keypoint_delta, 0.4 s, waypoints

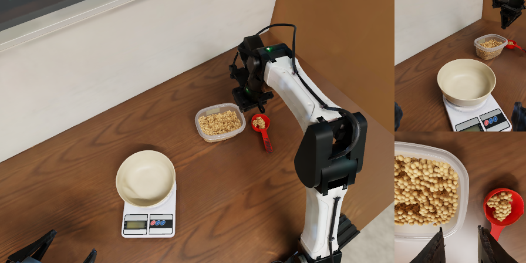R 152 653 449, -4 99 15, 92 -2 39, 25. L -241 530 39, 37 24 90, 93 0 -38, 88. Camera 792, 0 88 48, 100 0 0

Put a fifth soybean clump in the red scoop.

R441533499494500489500502496 L500500500504500498496500502
